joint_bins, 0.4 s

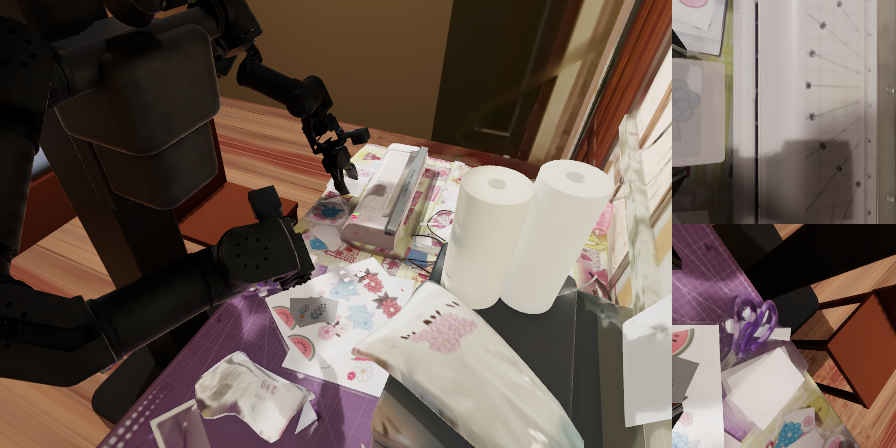R joints -46 -47 79 -117 -1 10 73, 243 -50 149, -44 37 -82, 64 77 0, 89. L joints 55 32 28 -120 43 48 1, 181 458 20, 45 4 -89, 9 -100 -1, 76. Camera 597 -502 754, -33 69 -65, 90 43 -1

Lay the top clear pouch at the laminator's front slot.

128 128 128 128 128 128 128 214 123 128 123 134 126 125 128 217
